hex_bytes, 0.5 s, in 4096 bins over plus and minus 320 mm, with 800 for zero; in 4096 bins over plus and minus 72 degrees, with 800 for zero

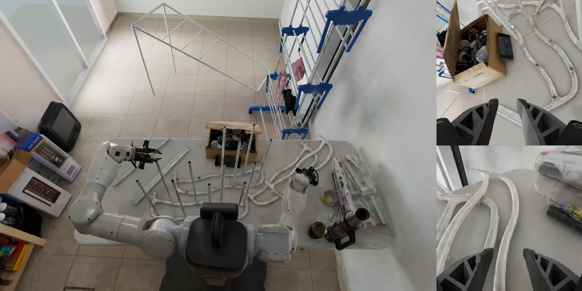R 590 1304 679, 59 55 59, 70 0 -71, 36. L -303 1076 659, 67 68 31, -20 56 -80, 22. Camera 1379, 1 83 56, 100 -1 0

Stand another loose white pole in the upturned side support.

800800800800800800907431DCD821A627D61C4BB7
